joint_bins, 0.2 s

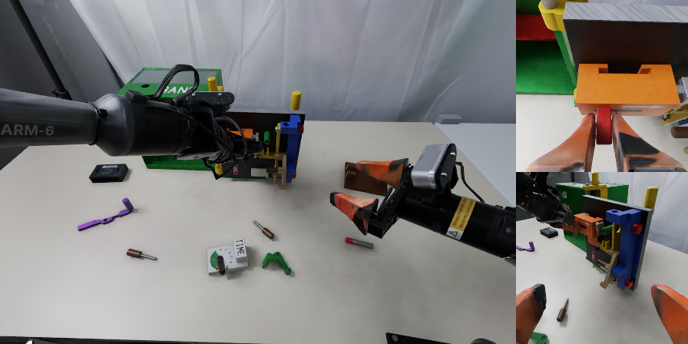R joints -18 74 -13 -75 -64 36, 257 -176 192, 67 70 -24, 72 -70 -3, 99. L joints -37 103 -66 50 33 -79, 386 59 159, 71 -5 -70, -5 -100 1, 12. Camera -14 -12 481, 72 0 -70, 0 -100 0

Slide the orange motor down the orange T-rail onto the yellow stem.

128 128 128 128 128 128 255 129 128 131 131 123 121 0
